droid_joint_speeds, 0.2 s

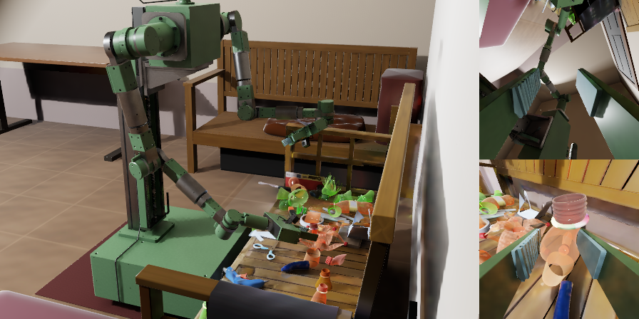R joints 99 -97 -70 -53 81 44 -120, 605 -198 116, 77 53 -35, 60 -79 10, 44. L joints -103 -102 86 -82 -76 112 -60, 457 79 347, -33 -94 -5, 78 -30 55, 47. Torso joints 582. Base. Camera 873 -1654 916, -32 88 -34, 94 34 0

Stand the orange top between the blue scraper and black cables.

[-0.09, 0.05, 0.51, 0.14, 0.10, -0.70, 0.40, 0.54, 0.00, 0.00, 0.00, 0.00, 0.00, 0.00, 0.00, 0.46, 0.000, 0.000, 0.000, 0.00]
